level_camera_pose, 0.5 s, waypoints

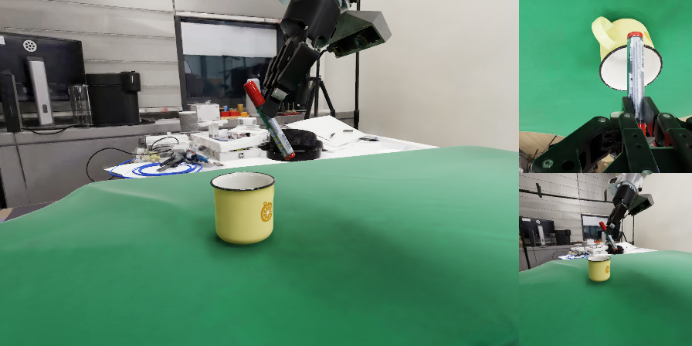R 13 20 459, -45 88 -18, 27 -6 -96, 16. Camera 209, -1 25 97, 100 2 0
R503505365455588482527494404016

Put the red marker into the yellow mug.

R495503360445581480533499406000
